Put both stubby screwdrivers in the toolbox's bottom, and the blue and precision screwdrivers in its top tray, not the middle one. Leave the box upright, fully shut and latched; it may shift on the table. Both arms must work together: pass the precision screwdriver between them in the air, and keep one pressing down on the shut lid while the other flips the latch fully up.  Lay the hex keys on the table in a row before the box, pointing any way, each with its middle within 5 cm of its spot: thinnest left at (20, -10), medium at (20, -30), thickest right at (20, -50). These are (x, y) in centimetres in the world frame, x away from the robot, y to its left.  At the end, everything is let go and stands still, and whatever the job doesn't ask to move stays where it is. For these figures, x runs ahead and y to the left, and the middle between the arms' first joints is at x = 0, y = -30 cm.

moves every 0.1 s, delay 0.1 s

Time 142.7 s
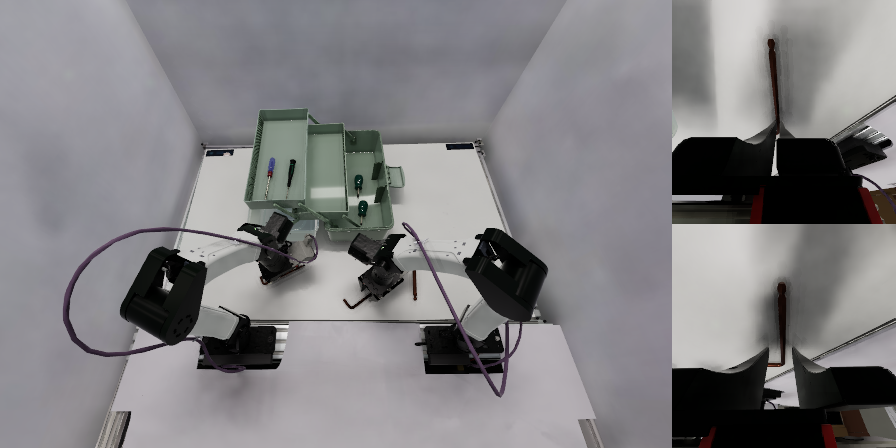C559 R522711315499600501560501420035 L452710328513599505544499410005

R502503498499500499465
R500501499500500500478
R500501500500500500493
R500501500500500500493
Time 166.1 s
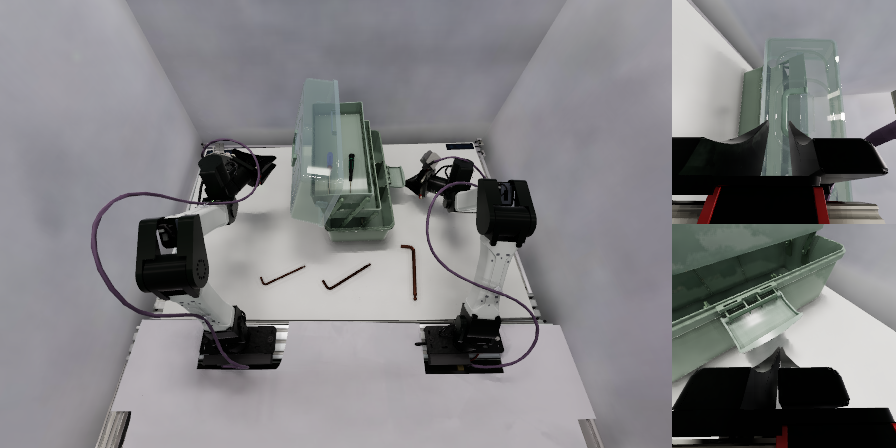C559 R556698412419520555556500583000 L451658403543514589527404501030

L502498500
L502499500
L502501500
L502501500
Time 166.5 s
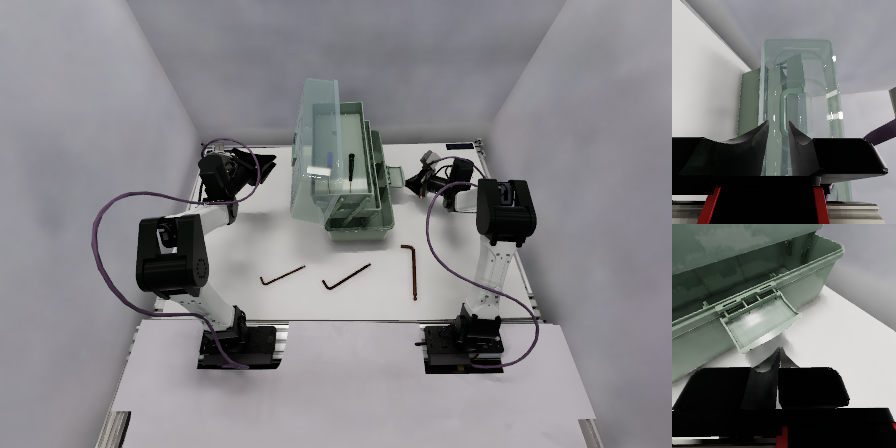C559 R557698412419520555556500583000 L452657404544512589527404500030

hold
L512503503500499501500
L523504506500499502500
L530504509
L530503510500498503500
L519500512501497502500
L511495513502495502500
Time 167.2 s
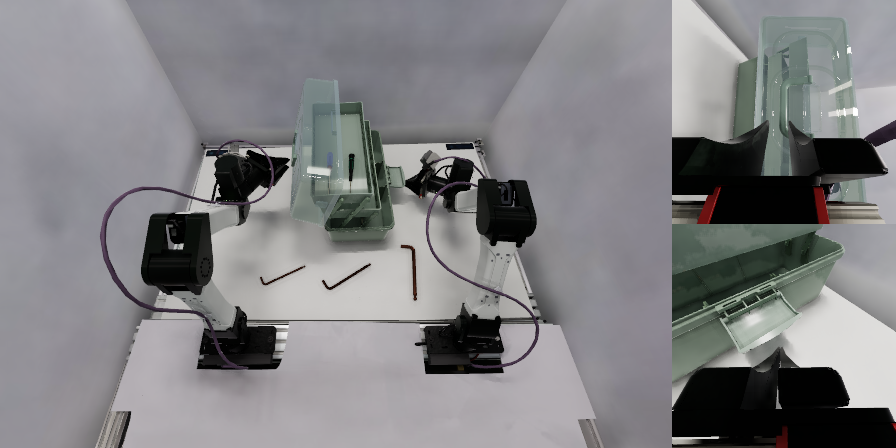C559 R557698412419520555556500583000 L461660403547515587528404501030

L507494512502496502500
L507494510502497502500
L505494508
L504495507
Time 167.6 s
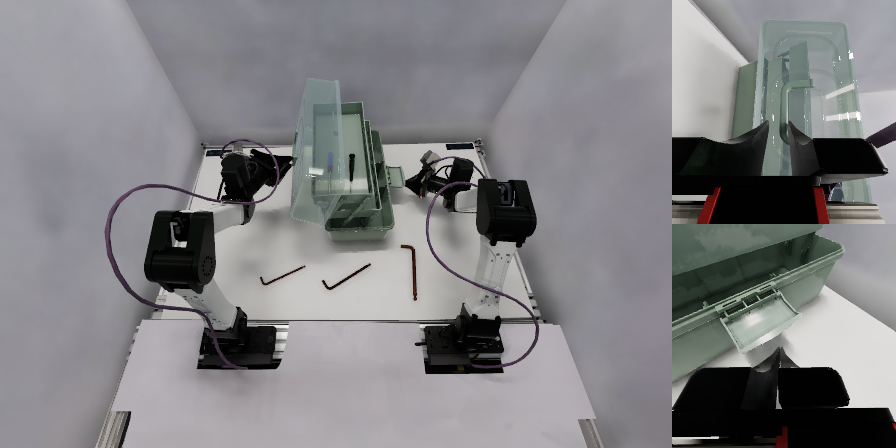C559 R557698412419520555556500583000 L463660406543515589529404502030

L503495506
L503495506
L503495505
L503495505
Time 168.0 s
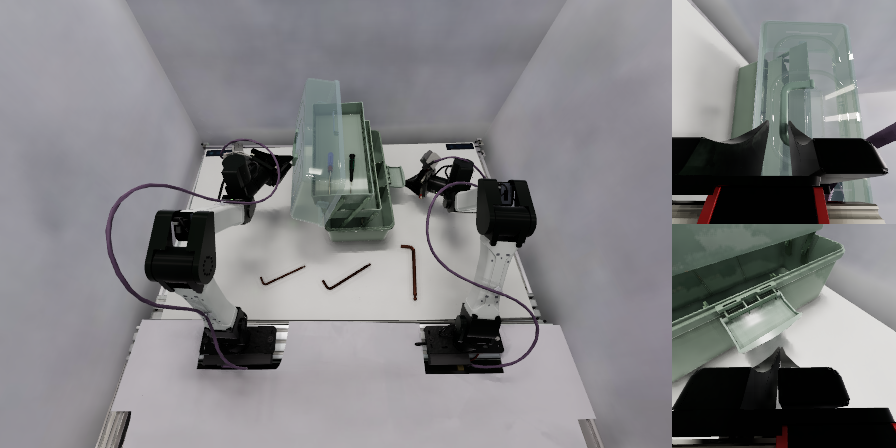C559 R557698412419520555556500583000 L463660406542515589529404502030

L502495504502500501470
L501496503501500501470
L500500501500500501480
L499503500499500501487
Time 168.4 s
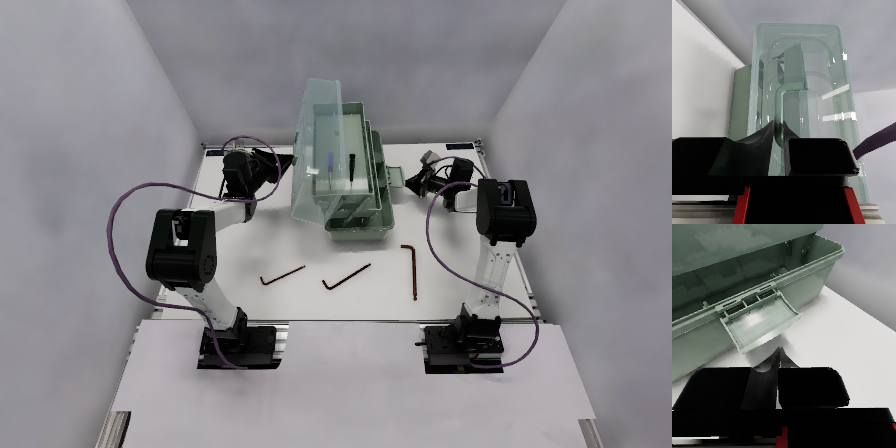C559 R557698412419520555556500583000 L464658407543512590529404499014

L499503500499500501487
L499503500499500501487
L502500500499500505490
L504497499499500508490
L511493500499499515490
L517490498499499520490
